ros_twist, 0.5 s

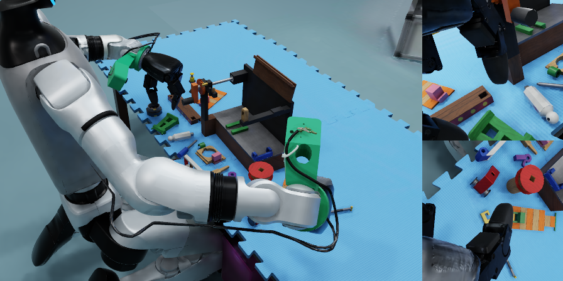R 257 -302 171, -22 89 -40, 94 9 -32, 95, tips -4 28 126, -6 138 120, -42 46 51. L 272 142 73, -6 -16 -98, -41 90 -12, 52, tips -8 -58 130, -10 -119 126, -46 -48 60. Camera -94 -681 655, 41 67 -62, 85 -53 0

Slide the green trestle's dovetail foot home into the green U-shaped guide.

right_twist: {linear: {x: 0.000, y: 0.000, z: 0.000}, angular: {x: 0.00, y: 0.00, z: 0.00}}
right_gripper: {position: 0.095}
right_thumb: {thumb_x: 0.000, thumb_y: 0.000, thumb_z: 0.000}
right_index: {index_x: 0.000, index_y: 0.000, index_z: 0.000}
right_middle: {middle_x: 0.000, middle_y: 0.000, middle_z: 0.000}
left_twist: {linear: {x: 0.006, y: -0.001, z: -0.034}, angular: {x: 0.17, y: -0.09, z: -0.18}}
left_gripper: {position: 0.049}
left_thumb: {thumb_x: 0.000, thumb_y: 0.000, thumb_z: 0.000}
left_index: {index_x: 0.000, index_y: 0.000, index_z: 0.000}
left_middle: {middle_x: 0.000, middle_y: 0.000, middle_z: 0.000}
